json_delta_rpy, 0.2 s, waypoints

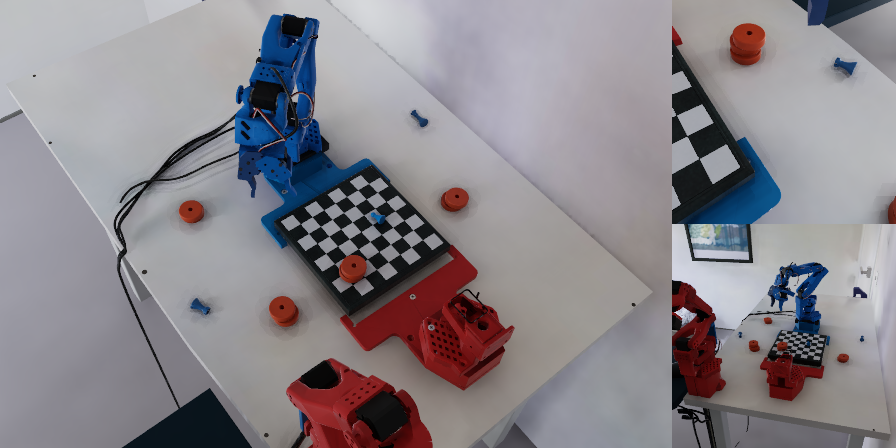R 99 -114 140, 24 -28 -93, -62 -78 7, 45. Camera 630 -405 931, -45 35 -82, 60 80 1

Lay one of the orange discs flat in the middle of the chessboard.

{"arm": {"position": {"x": -19.5, "y": -22.5, "z": -14.1}, "rotation": {"roll": 3.5, "pitch": 3.3, "yaw": -6.9}, "grip": 0.51}}
